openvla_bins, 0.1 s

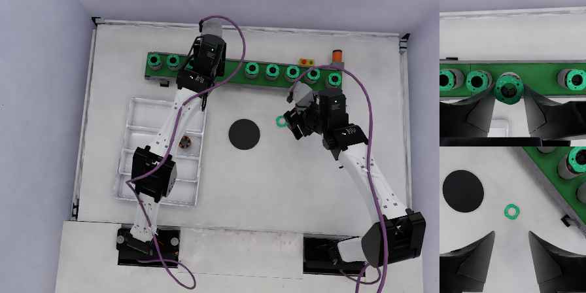R 236 -86 971, -42 -35 83, 75 -65 10, 56. L -27 -272 993, 9 -61 78, 99 10 -3, 43. Camera 1064, 0 -15 -99

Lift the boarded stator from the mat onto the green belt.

128 128 128 128 128 128 154 129 126 132 127 127 128 0
